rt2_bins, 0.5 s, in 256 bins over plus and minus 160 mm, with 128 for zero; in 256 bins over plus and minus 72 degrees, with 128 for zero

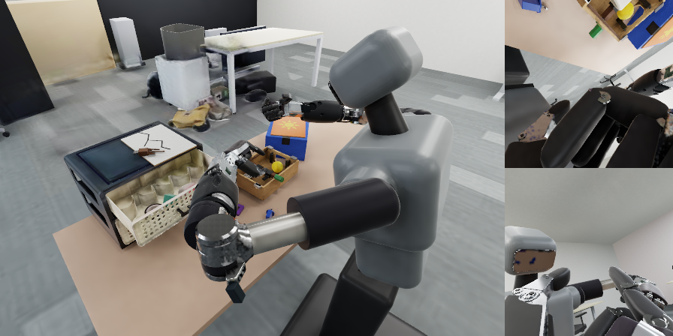R 381 -87 359, -42 68 60, 71 66 -25, 42, tips 23 15 162, 9 67 151, -2 34 79, -16 33 80, -26 24 71. L 298 92 241, -25 -78 -57, 66 -57 49, 43, tips -23 14 163, -11 67 149, 2 34 81, 17 33 81, 27 23 72. Camera -56 613 679, 49 -64 -59, -80 -61 0

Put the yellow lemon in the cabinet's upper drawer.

0 110 171 99 101 124 138 136 128 127 128 128 128 128 128 128 128 128 128 128 128 128 128 128 128 128 128 128 128 132 128 128 128 128 128 128 128 128 128 128 128 128 128 128 128
